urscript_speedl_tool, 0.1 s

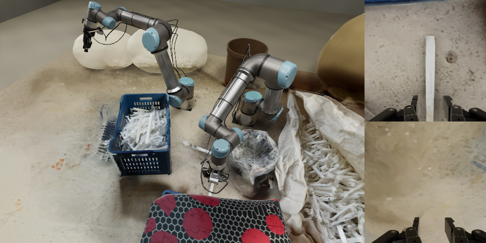R -707 674 1371, -47 87 -15, 47 10 -87, 42. L 171 1003 506, 0 100 -1, -95 1 31, 41. Camera 1066, 0 72 69, 100 0 0

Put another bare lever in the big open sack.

speedl(in_tool([0.000, 0.000, 0.000, 0.00, 0.00, 0.00]), a=5) # right
rq_move(134) # right
speedl(in_tool([0.001, 0.001, 0.049, 0.00, 0.00, 0.00]), a=5) # left
rq_move(134) # left
